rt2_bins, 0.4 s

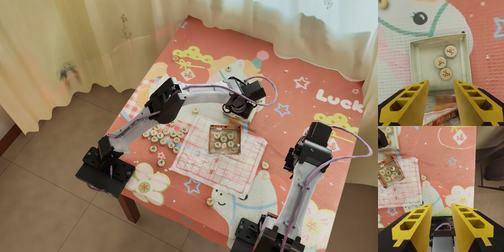R 190 -312 226, 33 0 -94, -1 -100 0, 34. L 439 -38 43, 46 1 -89, -7 -100 -5, 43. Camera -367 -210 1223, 46 23 -85, 44 -90 0

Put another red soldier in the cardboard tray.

0 128 128 128 128 128 128 163 74 186 134 140 152 77 137
